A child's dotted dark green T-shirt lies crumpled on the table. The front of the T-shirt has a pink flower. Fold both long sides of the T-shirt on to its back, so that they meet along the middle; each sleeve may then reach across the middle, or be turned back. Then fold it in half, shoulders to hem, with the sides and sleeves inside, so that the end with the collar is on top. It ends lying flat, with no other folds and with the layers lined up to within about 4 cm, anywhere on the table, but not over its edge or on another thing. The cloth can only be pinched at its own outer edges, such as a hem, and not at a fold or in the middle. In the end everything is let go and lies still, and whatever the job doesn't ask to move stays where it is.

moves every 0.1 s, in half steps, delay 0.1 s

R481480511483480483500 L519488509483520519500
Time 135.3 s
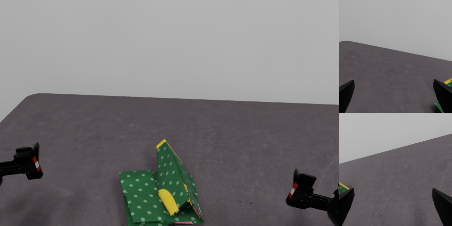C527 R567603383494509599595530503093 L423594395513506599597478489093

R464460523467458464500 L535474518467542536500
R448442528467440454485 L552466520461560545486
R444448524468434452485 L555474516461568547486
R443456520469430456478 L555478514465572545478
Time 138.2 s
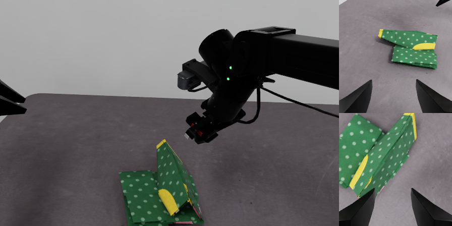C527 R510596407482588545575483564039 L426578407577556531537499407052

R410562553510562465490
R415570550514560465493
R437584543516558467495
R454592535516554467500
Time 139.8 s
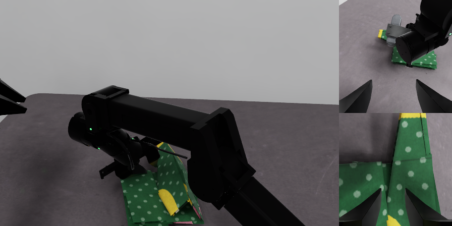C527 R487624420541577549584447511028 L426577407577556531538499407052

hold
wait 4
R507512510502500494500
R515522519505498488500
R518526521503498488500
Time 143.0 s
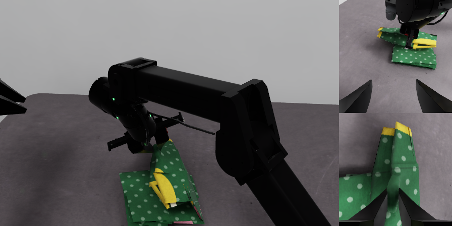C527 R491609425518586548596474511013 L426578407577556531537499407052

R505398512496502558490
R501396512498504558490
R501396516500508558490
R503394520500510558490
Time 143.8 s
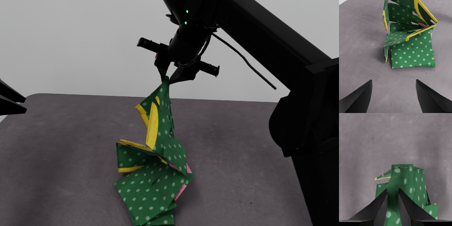C527 R496572431464579550591542499013 L426578407577556531537499407052

R513400541512520553490
R515406541512522549490
R515416541513522545490
R517424539513522541490
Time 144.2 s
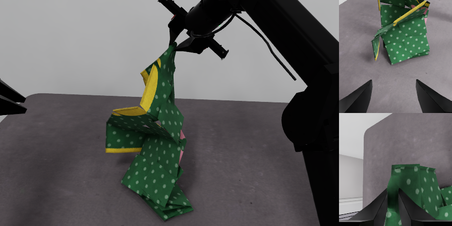C527 R500555439450562561573568491013 L426578407577556531537499407052

R521436535512518531490
R526448530510514521490
R532460524507512518490
R534472522505512516490
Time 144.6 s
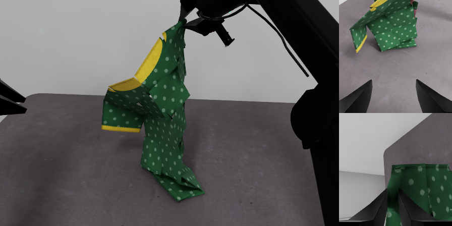C527 R506544445449548571557581487013 L426578407577556531537499407052

R517484515505506510490
R504482506506502506490
R496486502504498504490
R496490502
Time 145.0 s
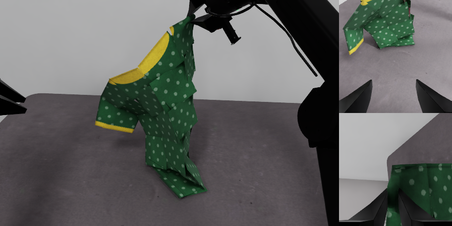C527 R509543446450546573554583485013 L426578407577556531537499407052

R496494502
R496498504
R498494504
R498494502
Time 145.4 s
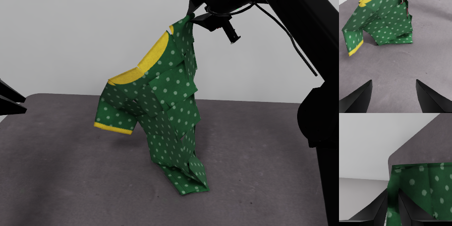C527 R508542446449545573554583486013 L426578407577556531538499407052

hold
hold
hold
hold
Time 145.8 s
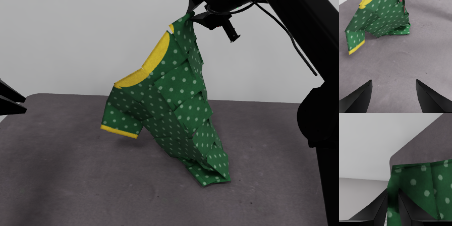C527 R508542446449545573554583487012 L426578407577556531538499407052

hold
hold
hold
hold
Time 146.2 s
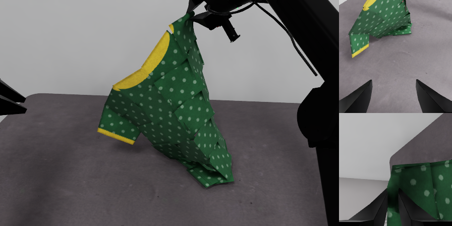C527 R508542446449545573553583487012 L426578407577556531538499407052

hold
hold
hold
hold
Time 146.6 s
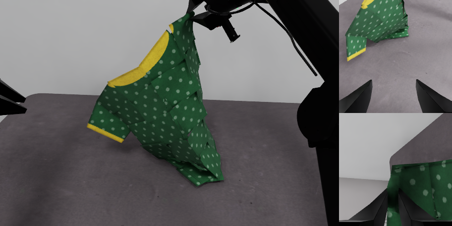C527 R508542446449545573553583487012 L426578407577556531538499407052

hold
hold
hold
hold
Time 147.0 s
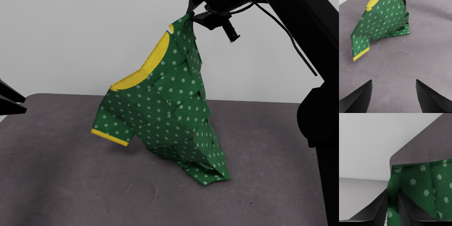C527 R508542446449545573553583487012 L426578407577556531537499407052

hold
hold
hold
hold
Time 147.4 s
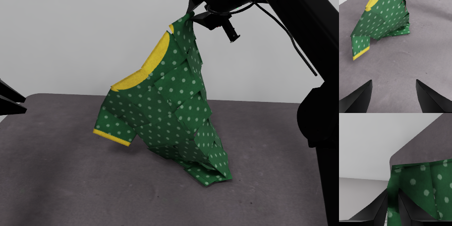C527 R508542446449545573553583487012 L426578407577556531538499407052

hold
hold
hold
hold
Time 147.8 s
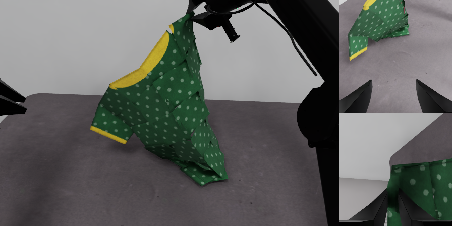C527 R508542446449545573553583487012 L426578407577556531538499407052

hold
hold
hold
hold
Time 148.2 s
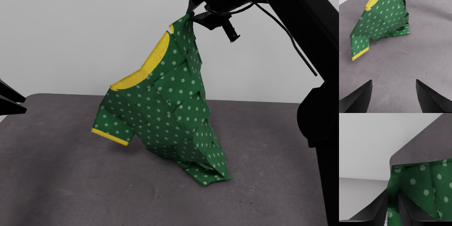C527 R508542446449545573553583487012 L426578407577556531537499407052

hold
hold
hold
hold
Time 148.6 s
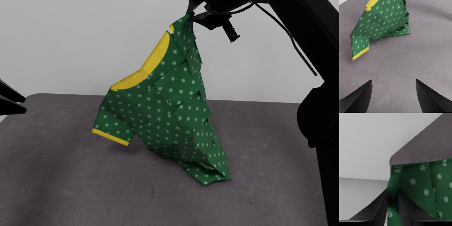C527 R508542446449545573553583487012 L426578407577556531537499407052

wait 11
L524512520526492494500
L549526543551484488500
L563524570573476487493
L564520582579472488493
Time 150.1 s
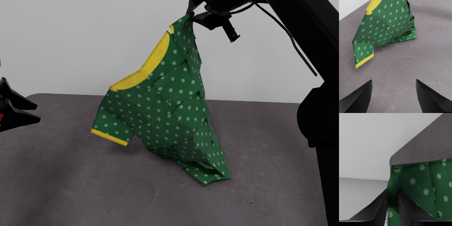C527 R508542446449545573553583487012 L433584409577547544543513411050

L562510586580466490489
L560504584580458492492
L556498582580454494490
L554492578580452494493
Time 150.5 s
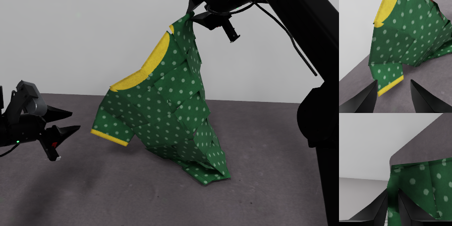C527 R508542446449545573553583487012 L448594422567519572558547434037

L541482569574452497500
L530474560566454497500
L511468535544470497500
L495470512522486496500
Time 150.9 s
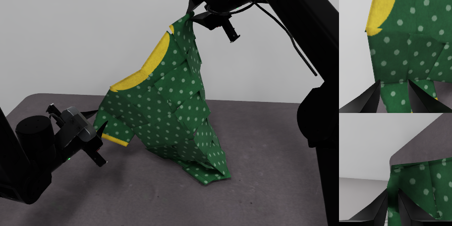C527 R508542446449545573553583487012 L458597435547490587569567471032

L490478503510494497500
L492492501504496500500
L492492501
L492494501
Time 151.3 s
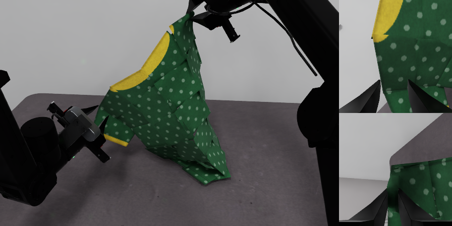C527 R508542446449545573553583487012 L457594435544484588570568477032

L494494500
L496496500
hold
hold
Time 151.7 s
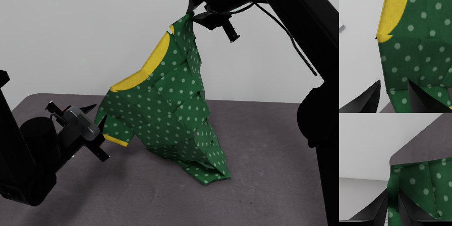C527 R508542446449545573553583487012 L457594435543483589570568479032

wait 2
L503496516504496496500
L504490532505492492500
L506490534505492492500
L506492528504496494500
L505496518
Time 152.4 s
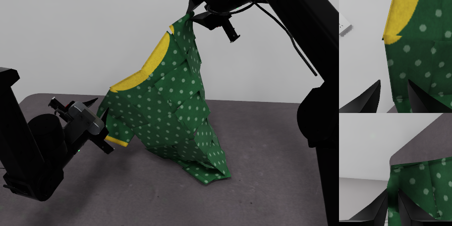C527 R508542446449545573553583487012 L457591441538478590574566485032

L505498514
L503504508498500498468
L502508504496500498468
L500508502496500498483
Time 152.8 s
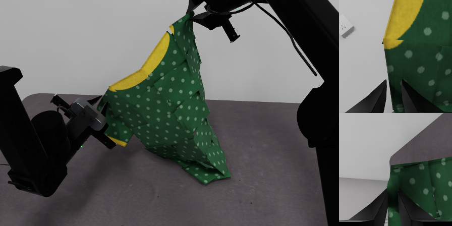C527 R508542446449545573553583487012 L458590443538476590574566486013

L502508502498500498488
L502506502498500500488
L502506502498500500488
L502504500
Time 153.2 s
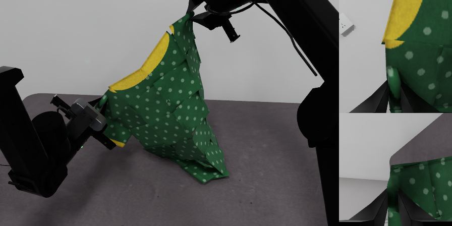C527 R508542446449545573553583487012 L457591443537477590574565486013

hold
hold
hold
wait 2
R520490499503514508490 L504472500495496510490
